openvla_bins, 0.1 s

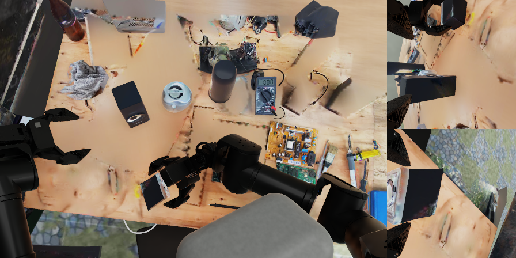R -117 188 1160, -65 46 61, -47 -87 16, 92. L -289 13 1035, 67 -8 74, -40 -88 26, 92. Camera 1202, 0 -23 -97

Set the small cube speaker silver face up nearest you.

128 128 128 128 127 129 148 128 128 128 128 128 128 255
